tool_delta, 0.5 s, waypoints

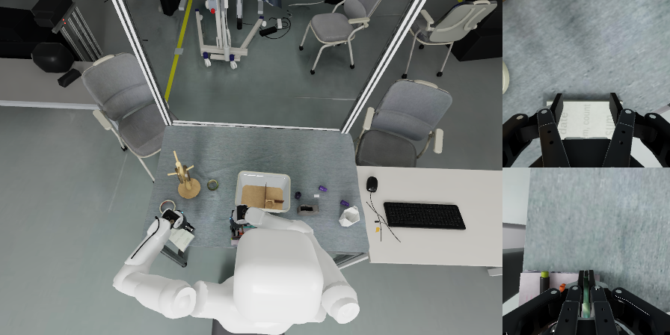R -64 1268 349, -24 97 -3, -8 1 100, 8. L -291 1247 351, 7 99 12, 84 0 -54, 61. Camera 1291, 2 88 48, 100 -2 0

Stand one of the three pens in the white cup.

R507486452500500500492 L500500500500500500499
